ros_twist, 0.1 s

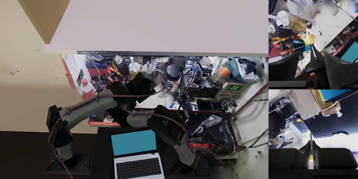R 365 -25 293, 93 -31 -19, 37 78 50, 4. L 331 -48 380, 69 -30 -66, -67 -61 -42, 62. Camera -97 -42 1051, 54 3 -84, 3 -100 -1

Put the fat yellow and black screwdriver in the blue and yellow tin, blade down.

right_twist: {linear: {x: -0.002, y: 0.002, z: -0.007}, angular: {x: 0.00, y: 0.00, z: 0.00}}
right_gripper: {position: 0.000}
left_twist: {linear: {x: -0.004, y: 0.000, z: -0.002}, angular: {x: 0.00, y: 0.00, z: 0.00}}
left_gripper: {position: 0.062}
